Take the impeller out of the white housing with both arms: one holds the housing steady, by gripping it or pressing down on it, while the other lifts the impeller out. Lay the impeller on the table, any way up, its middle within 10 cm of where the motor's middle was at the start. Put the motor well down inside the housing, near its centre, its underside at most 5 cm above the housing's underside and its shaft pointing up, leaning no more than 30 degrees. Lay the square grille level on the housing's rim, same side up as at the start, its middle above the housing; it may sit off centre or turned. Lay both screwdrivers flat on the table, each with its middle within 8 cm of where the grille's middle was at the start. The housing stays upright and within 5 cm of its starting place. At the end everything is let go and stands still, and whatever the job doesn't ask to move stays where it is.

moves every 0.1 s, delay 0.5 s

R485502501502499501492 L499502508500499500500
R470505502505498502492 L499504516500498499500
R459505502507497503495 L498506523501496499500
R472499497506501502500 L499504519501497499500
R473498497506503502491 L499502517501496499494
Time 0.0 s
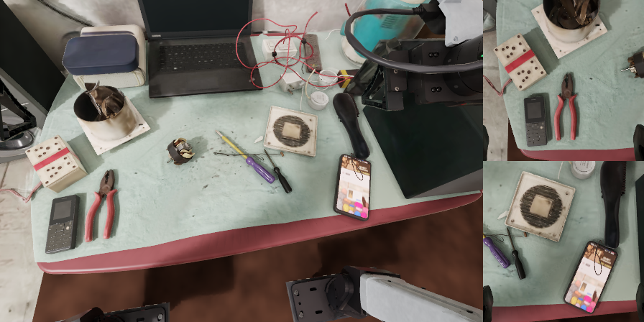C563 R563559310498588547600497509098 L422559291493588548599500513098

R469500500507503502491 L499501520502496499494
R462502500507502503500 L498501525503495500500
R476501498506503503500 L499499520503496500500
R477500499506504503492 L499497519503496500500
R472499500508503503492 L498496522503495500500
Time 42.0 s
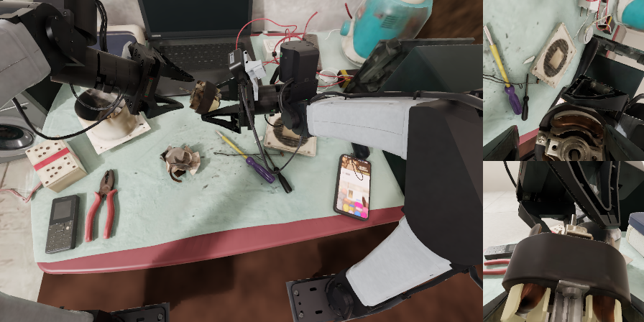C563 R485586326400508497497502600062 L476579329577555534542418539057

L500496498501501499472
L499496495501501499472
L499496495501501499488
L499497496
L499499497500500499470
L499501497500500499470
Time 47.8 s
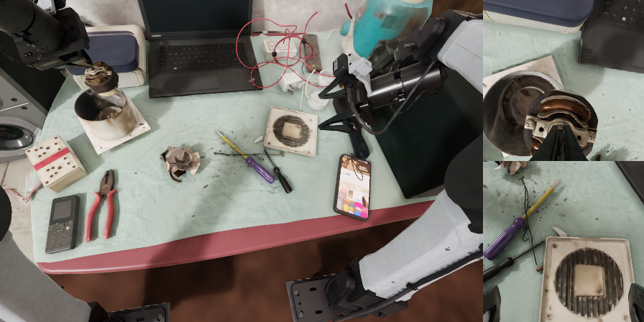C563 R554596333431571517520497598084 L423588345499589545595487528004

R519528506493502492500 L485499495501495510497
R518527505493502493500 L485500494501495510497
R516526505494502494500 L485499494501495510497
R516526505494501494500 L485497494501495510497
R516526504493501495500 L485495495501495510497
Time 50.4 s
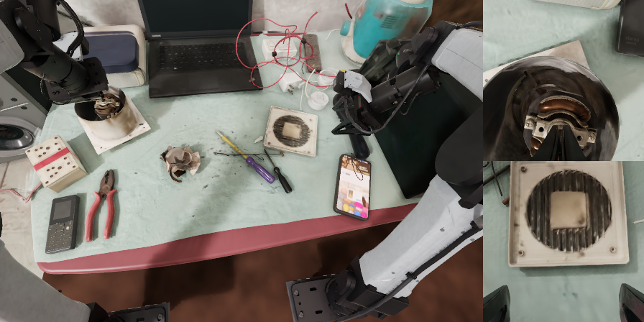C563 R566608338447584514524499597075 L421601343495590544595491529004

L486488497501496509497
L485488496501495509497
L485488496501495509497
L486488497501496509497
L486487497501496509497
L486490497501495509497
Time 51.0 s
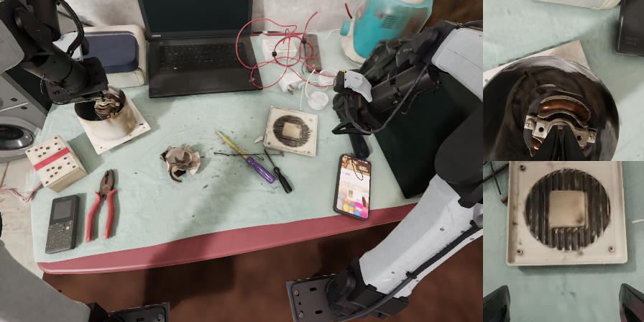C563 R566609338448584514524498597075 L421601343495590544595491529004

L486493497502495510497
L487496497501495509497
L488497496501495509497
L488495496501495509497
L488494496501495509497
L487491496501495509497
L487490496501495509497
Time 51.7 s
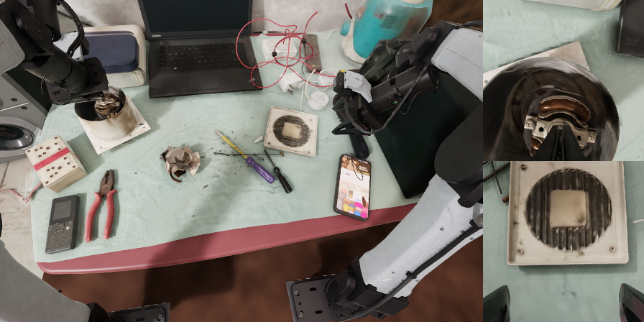C563 R566609338448584514523498597075 L421602344495589545595491529004

L487490497501495509497
L488489497501495509497
L487489497501495509497
L487489497501495509497
L488490497501495509497
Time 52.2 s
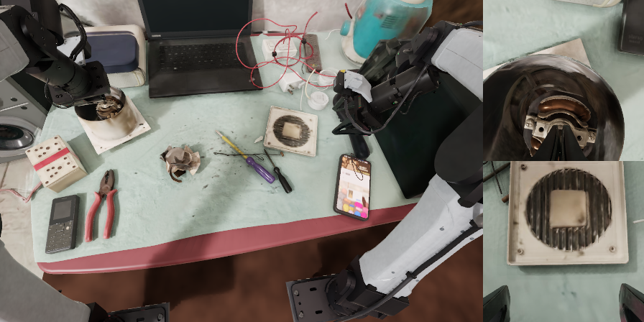C563 R566609338448584514523498597075 L421603343495590544595492529004

L487489497501495509497
L487489497501495509497
L487489497501495509497
L487489497501495509497
L487490497501495509497
L488490497501496509497
L491491497501497507497
L492494498501497506497
L493495498500497506497
L493497498500497506497
L492496498500497506497
L492497498500497506497
L492496498500497506497
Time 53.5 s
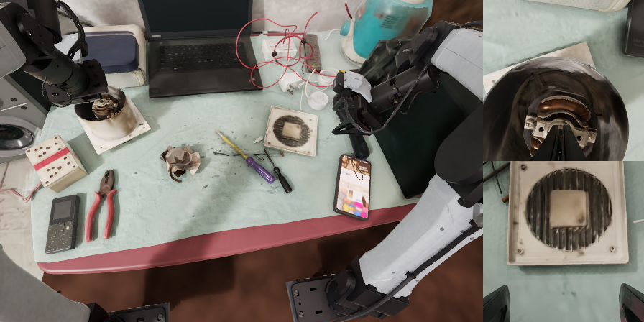C563 R566609338448584514523498597075 L420601343492589545595494530004

L493496498500497505497
L493497498500497505497
L493496498500497505497
L492498498500497505497
L491500498500497505497
L491502498500497505497
L490504497500497505497
L490503497500497505497
L490501496500497505497
L490498497500497505497
L490497497500497505497
L490496498500497505497
L490496498500497505497
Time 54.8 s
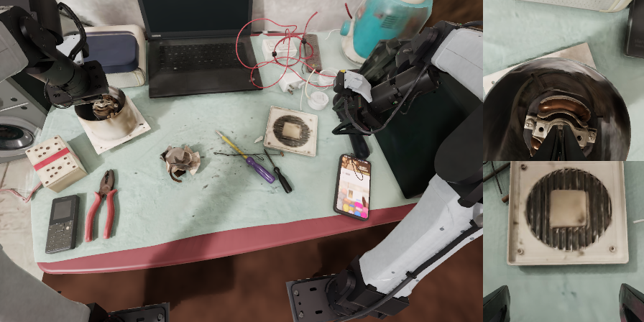C563 R566609338448584514523498597075 L420603343491589545595494530004

L490496498500497505497
L490496498500497505497
L490496498500497505497
L491496498500497505497
L493496498500498504497
L496497499
L497497499
L497498499
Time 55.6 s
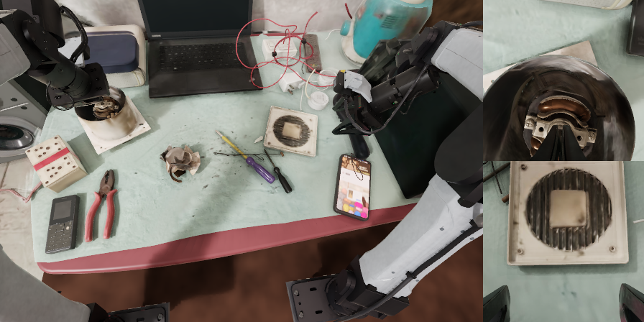C563 R566609338448584514523498597075 L419603343490589545595496531004

L498498499
L498498499
L498498500
L498498499
L498498499
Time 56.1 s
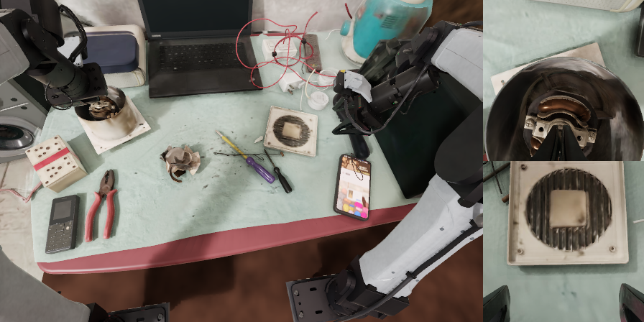C563 R566609338448584514523498597075 L418603343487589544595498532004

L498498499
L498498499
L498498500
L498499500
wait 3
L502502501
L505505501
L504510501
L505514501
L505516499
L505513499
L504512499
L504512500
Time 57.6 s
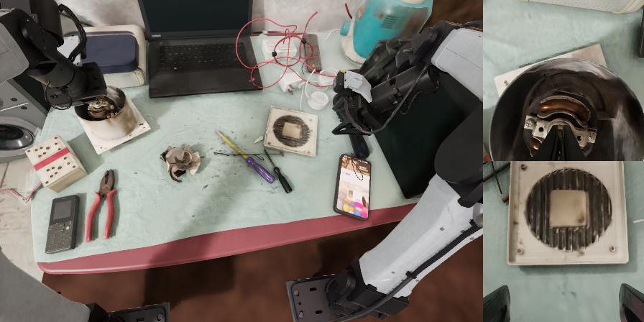C563 R566609338448584514523498597075 L418603343485588545595499532004

L504513500
L504515499
L504514500
L504512499
L503510499
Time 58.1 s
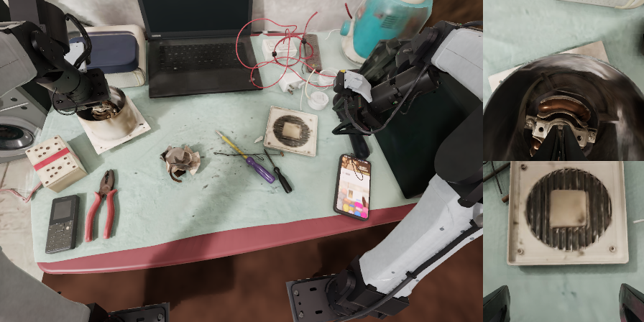C563 R566609338448584514523498597075 L418606343485588545595499532004

L503510499
L503510499
L503510499
L503510499
L503510498
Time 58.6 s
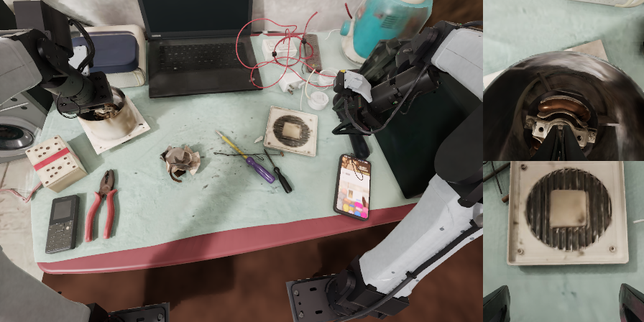C563 R566609338448584514523498597075 L418608343485588546595499532004

L502509498
L502508498
L502508498
L502509498
L502509498
L502508498
L502508498
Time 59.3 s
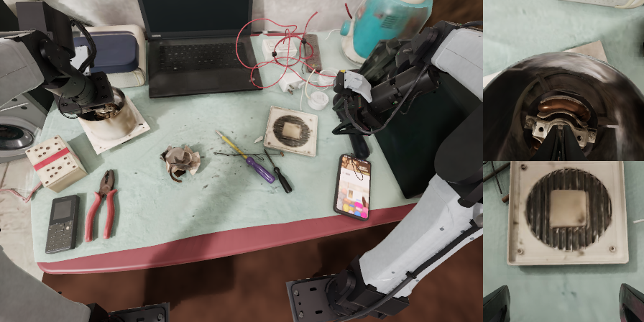C563 R566609338448584514523498597075 L418608343485587546595500532004

L502508498
L502508498
L502509498
L502508498
L502508498
L502508498
L502508498
L502508498
L502508498
L502508498
L502508498
L502508498498500499536
L502507498498500499536
L500505499499500499521
L499503500
L499503500
L499503500
L499502500
L499502500
L499486500
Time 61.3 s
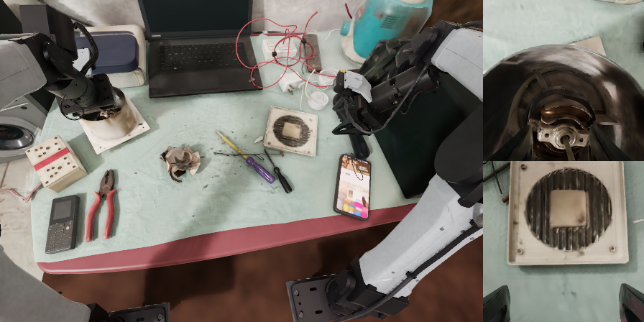C563 R566609338448584514523498597075 L419609343485588545595499533038

L499470500
L498453504
L497438512506501501500
L497452511506501501500
L497470509505501501500
L498483505503500501500
L498486504
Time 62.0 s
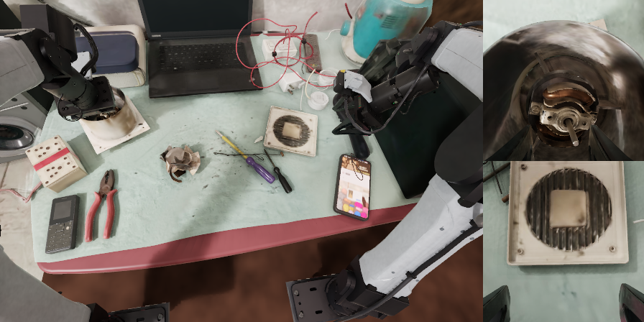C563 R566609338448584514523498597075 L419604340486590541595500533038

L498486505503501501500
L498486505503501501500
L498486505503501501500
L498486505503501501500
L498486505503500501500
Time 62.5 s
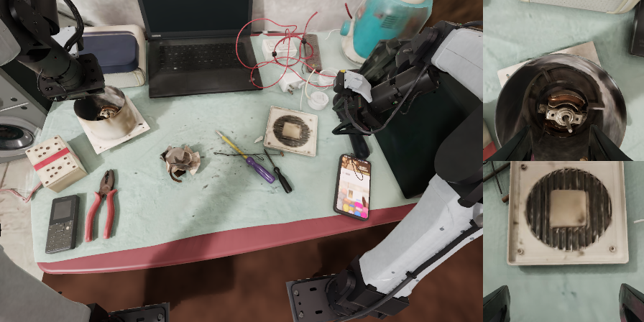C563 R566609338448584514523498597075 L419597342486589542595500533038

L498486505503500500500
L498489505
L499491503
L498492503
L498493503
L498492503
L498492503
L498493503
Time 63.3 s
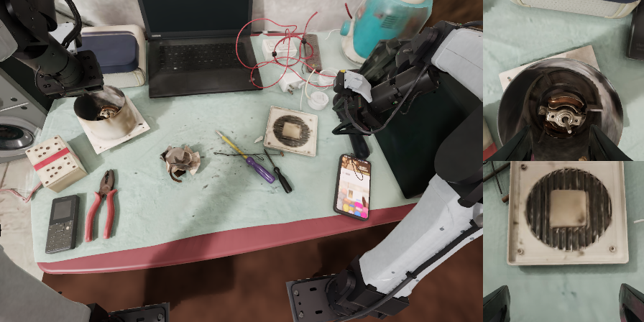C563 R566609338448584514523498597075 L419596342486589544595499533038

L498493503
L498493503
L498493503
L498493503
L498493503
L498493503
L498495502
L499498501
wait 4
L513494501501503498500
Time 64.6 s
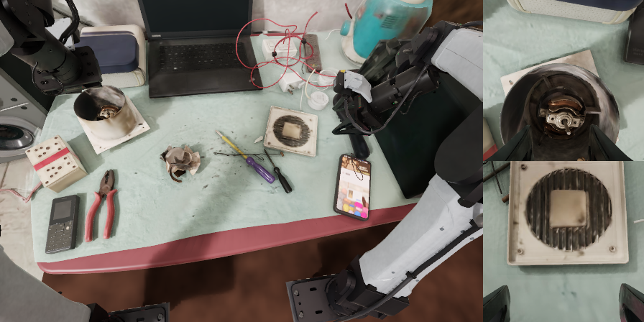C563 R566609338448584514523498597075 L419594343485588545595499533038

L528489501502505496500
L528488501503505496500
L537489502504506495500
L540490500505505495500
L546492499505505494500
L549497497504505493500
L548504495502505493500
L547507494501504493500
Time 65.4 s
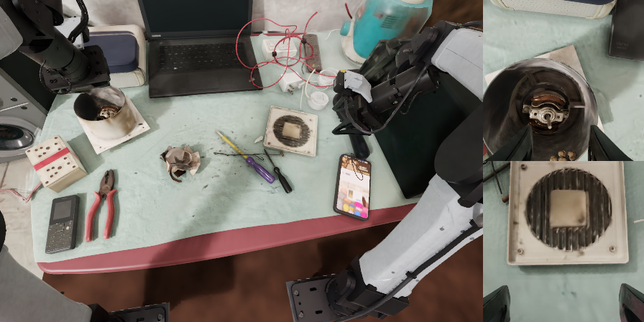C563 R566609338448584514523498597075 L426593344491589545596496528038

L547507493501504494505
L547505493501504494505
L546504494501504494500
L546504494501504493500
L545505494501504493500
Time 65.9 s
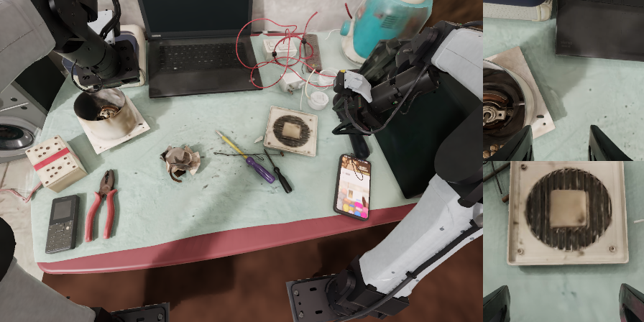C563 R566609338448584514523498597075 L447591346502586551597487518040

L545507493501504493500
L546509493501504494500
L546510492500504494500
L545511493499504494500
L544513494499504494500
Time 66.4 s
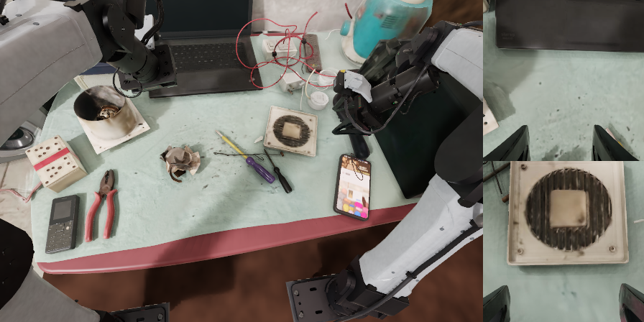C563 R566609338448584514523498597075 L464591346511583554597480511043

L544516495499504495500
L545519496498505495500
L546523496497505496500
L546522498497505495500
L547516500499504495500
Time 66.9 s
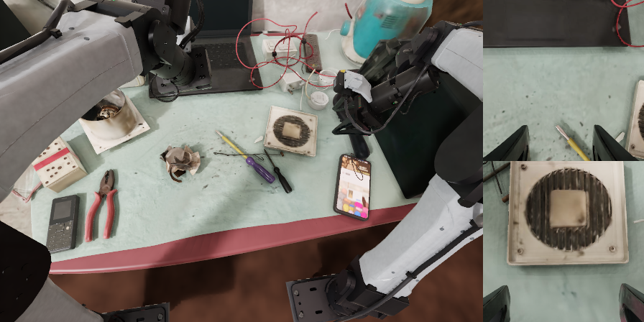C563 R566609338448584514523498597075 L483589346522579558596472502043

L547510501501504494506
L547509502501504494506
L547510501500505495500
R500506500 L544520501500505495500
R500512500 L542528501501506494500
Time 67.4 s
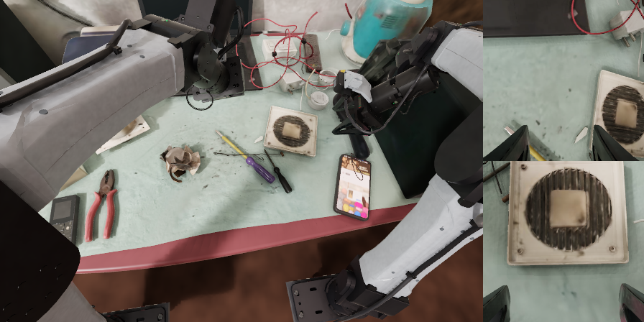C563 R566609338448584514523498597075 L501594345531577556594466495043

R499515499 L532530499500505495500
R498520495 L519541495498505497500
R498522494 L509550492496505498500
R498522494497500501500 L503556491495506499500
R498517494497500501500 L501549490494505500500
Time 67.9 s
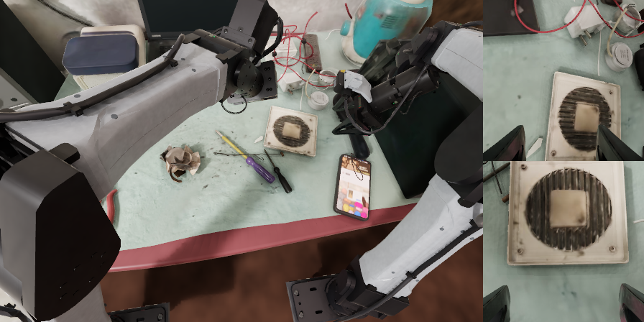C563 R566609338448584515523497597075 L520594347542570558590458485049

R498515494497500501500 L499543490494503502500
R498515495 L498537492495502502500
R498516495 L497537494496502503500
R498515494497500501500 L497539493495501503500
R498514494497500501500 L496539493495501504500
